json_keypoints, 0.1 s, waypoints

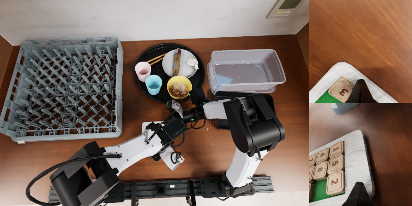R 272 -31 22, -10 87 -48, 88 -14 -45, 0. L 152 1 29, -6 -5 -100, -67 74 0, 0. Camera 68 25 794, 37 -1 -93, -5 -100 -1
{"right": {"points": [284.6, -135.9, 79.7, 263.5, -29.8, 26.8, 281.1, -32.6, 17.8]}, "left": {"points": [158.9, 7.7, 148.4, 145.5, 8.9, 28.7, 158.9, -5.9, 28.7]}}

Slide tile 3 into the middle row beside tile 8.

{"right": {"points": [283.3, -136.7, 74.9, 264.2, -35.0, 13.3, 281.8, -38.9, 4.6]}, "left": {"points": [158.2, 7.4, 143.5, 146.3, 7.9, 23.7, 159.8, -6.9, 23.9]}}
